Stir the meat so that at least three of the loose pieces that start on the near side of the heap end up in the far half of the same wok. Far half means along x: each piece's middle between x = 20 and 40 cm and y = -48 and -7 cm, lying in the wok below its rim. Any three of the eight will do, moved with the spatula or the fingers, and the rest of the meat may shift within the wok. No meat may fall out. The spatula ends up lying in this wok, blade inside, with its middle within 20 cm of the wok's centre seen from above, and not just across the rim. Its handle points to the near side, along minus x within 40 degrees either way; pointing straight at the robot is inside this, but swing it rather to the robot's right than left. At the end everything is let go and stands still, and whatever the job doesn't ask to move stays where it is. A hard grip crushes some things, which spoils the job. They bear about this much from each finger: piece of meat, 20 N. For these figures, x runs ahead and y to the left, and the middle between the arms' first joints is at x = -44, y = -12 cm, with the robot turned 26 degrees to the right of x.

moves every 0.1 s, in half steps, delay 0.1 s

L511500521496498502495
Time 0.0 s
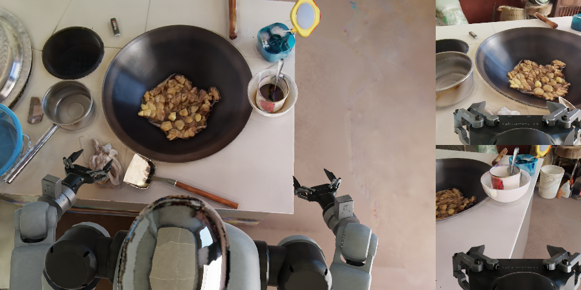C571 R574777322482560578598501522102e561735177 L409774336527556578595498468102e398728188

L521498539492498503495
L556496580486498503488e334482616
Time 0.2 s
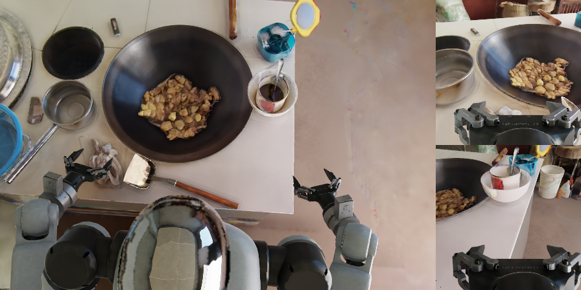C571 R574777322482560578598501522102e561735177 L409775339525559577595498470100e394730191

L576504609479494505488e241420712
L599530617469494510488e243404804
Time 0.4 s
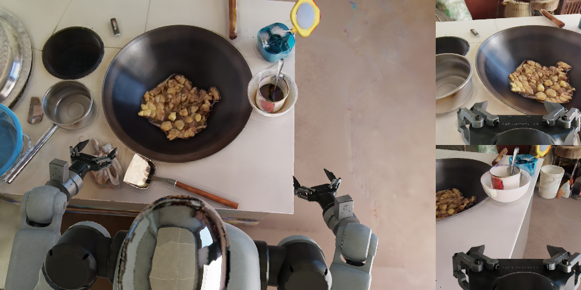C571 R574777322482560578598501522102e561735177 L413773347524561576596497472093e381730202

L609552618462492511488e314436860
L606580613457490517488e410498860
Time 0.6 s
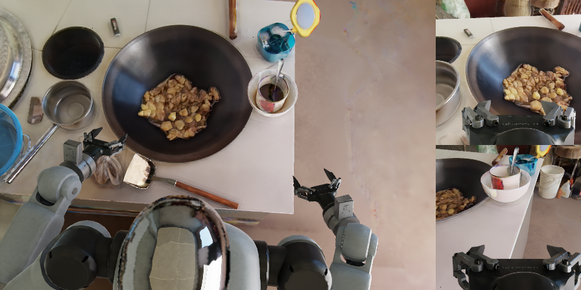C571 R574777322482560578598501522102e561735177 L424773358525564573596493473085e363726222

L588598607456488524488e489526837
L585616602456488527488e537526814
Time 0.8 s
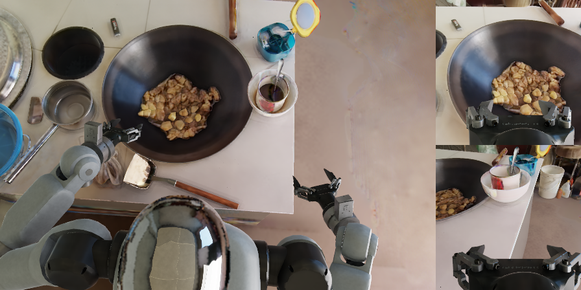C571 R574777322482560578598501522102e561735177 L434778366524571567597490476076e357727247

L591626605456488527488e582538793
L591644599457490528488e613544757
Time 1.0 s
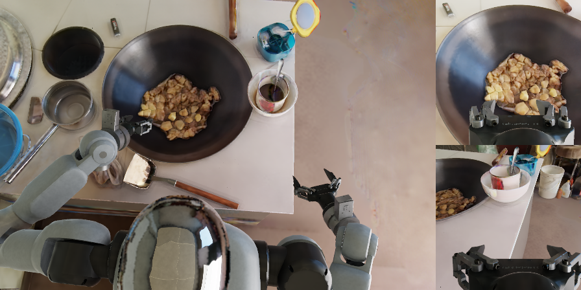C571 R574777322482560578598501522102e561735177 L439784371521576561597490479071e357731262

L592652592460492525488e633544718
L564638566468492519488e615532643
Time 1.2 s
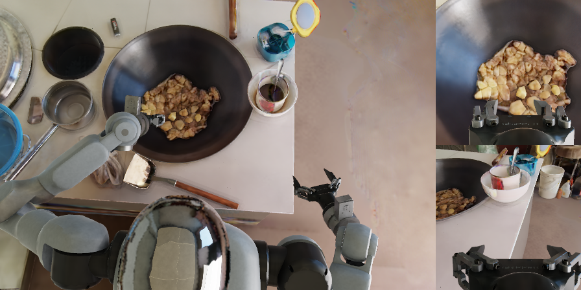C571 R574777322482560578598501522102e561735177 L448796378514585551598493484062e366736283

L527618536476490511488
L503580514485492508490
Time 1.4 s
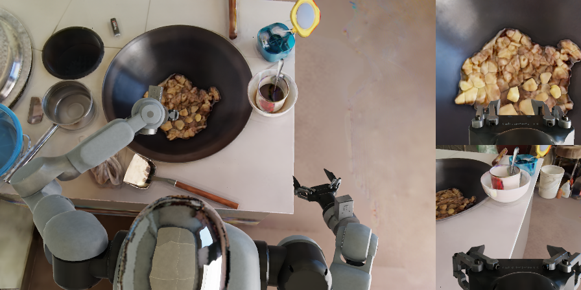C571 R574777322482560578598501522102e561735177 L458813386507592539599498487052e380740301

L503550506490496505494
L499520504e499482521
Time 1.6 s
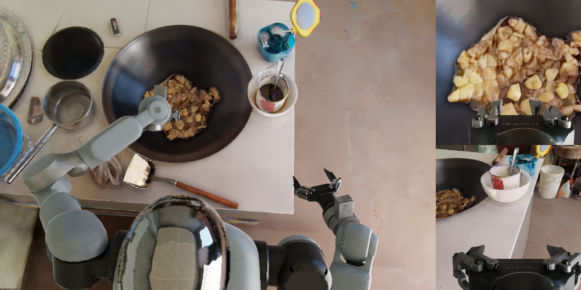C571 R574777322482560578598501522102e561735177 L458820387504594535599500489046e385742304

L499508501e491478516
L494498503
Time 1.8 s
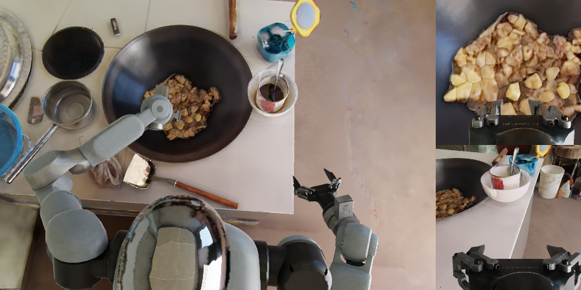C571 R574777322482560578598501522102e561735177 L459822387503594534599500490045e385741306

hold
hold
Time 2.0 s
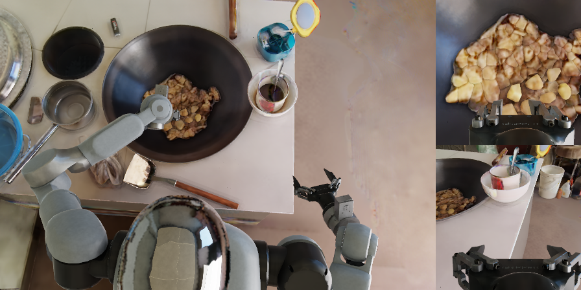C571 R574777322482560578598501522102e561735177 L458822387503594534599500490045e385740306

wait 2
L503530511
L505560524
L499562518
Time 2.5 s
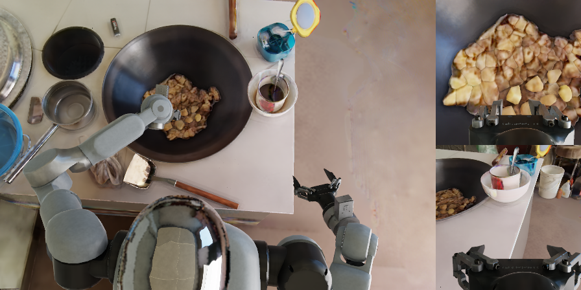C571 R574777322482560578598501522102e561735177 L459825389504594534599500489045e386740307

L495546511e505482524
L497526509500500500494e497470527
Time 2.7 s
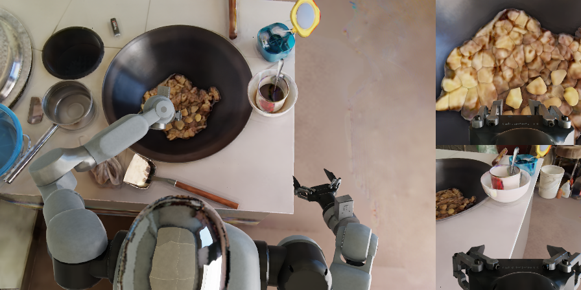C571 R574777322482560578598501522102e561735177 L459831391504594534599500490045e388741308

L493512507501500501494
L493506502500500500488
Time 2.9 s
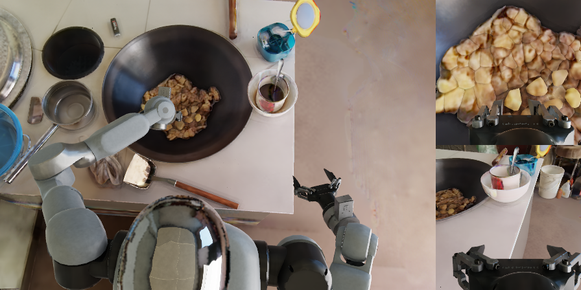C571 R574777322482560578598501522102e561735177 L459833392504594534599500490042e388738310

L500504500500500500488e496476519
L497504500499500501488e497468524
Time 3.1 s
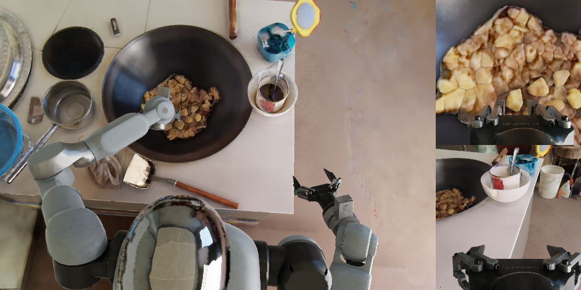C571 R574777322482560578598501522102e561735177 L459833392504594534599499490037e388738311

L497502503500502503490
L493484510501500501493
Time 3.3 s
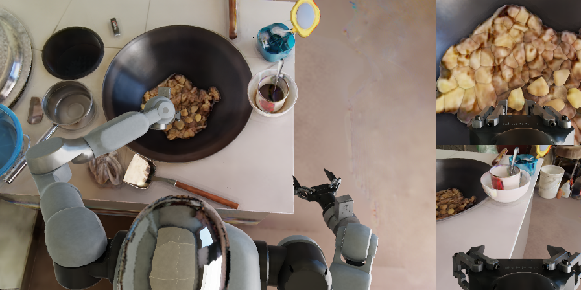C571 R574777322482560578598501522102e561735177 L459833392504594534599500490029e387734313

L491466516500500500494
L476456552500500500494e492454529
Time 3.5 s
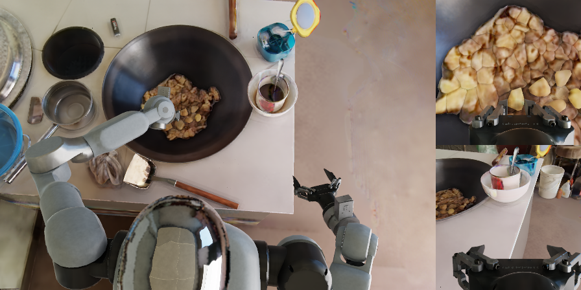C571 R574777322482560578598501522102e561735177 L459833392503594534599500490028e387734314

L463460583501500499494e501446540
L440484605501498501504
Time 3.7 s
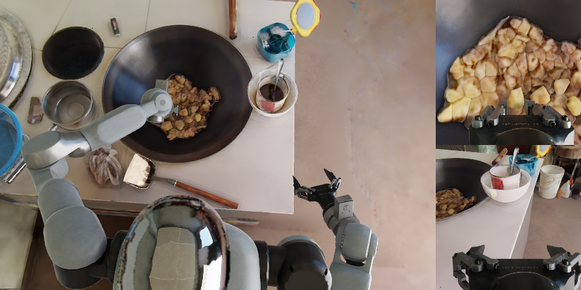C571 R574777322482560578598501522102e561735177 L458829395505594533599499489028e386730316

L431510606
L450524577
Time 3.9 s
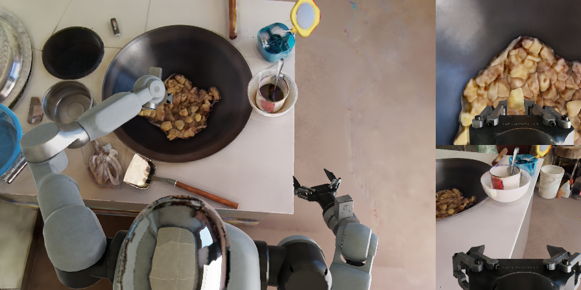C571 R574777322482560578598501522102e561735177 L453826406505594534599499489028e387726320

L462526552
L482522522500500503517e516476524
